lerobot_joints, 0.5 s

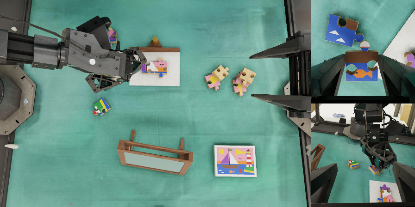R joints 1 -53 71 0 -15 -10, -3 -177 269, -2 100 -5, 99 3 16, 65. L joints 5 13 21 16 64 -128, 74 120 52, 25 16 -96, 56 -83 1, 37. Camera -133 8 664, 19 1 -98, 1 -100 0
{"right_j1.pos": 1.1, "right_j2.pos": -53.4, "right_j3.pos": 71.0, "right_j4.pos": 0.2, "right_j5.pos": -14.9, "right_j6.pos": -9.5, "right_grip.pos": 100, "left_j1.pos": 4.7, "left_j2.pos": 13.5, "left_j3.pos": 21.2, "left_j4.pos": 16.4, "left_j5.pos": 64.4, "left_j6.pos": -128.1, "left_grip.pos": 57}

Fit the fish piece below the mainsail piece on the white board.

{"right_j1.pos": 1.1, "right_j2.pos": -53.4, "right_j3.pos": 71.0, "right_j4.pos": 0.2, "right_j5.pos": -14.9, "right_j6.pos": -9.5, "right_grip.pos": 100, "left_j1.pos": 3.5, "left_j2.pos": 19.2, "left_j3.pos": 11.5, "left_j4.pos": 23.1, "left_j5.pos": 62.3, "left_j6.pos": -109.2, "left_grip.pos": 40}
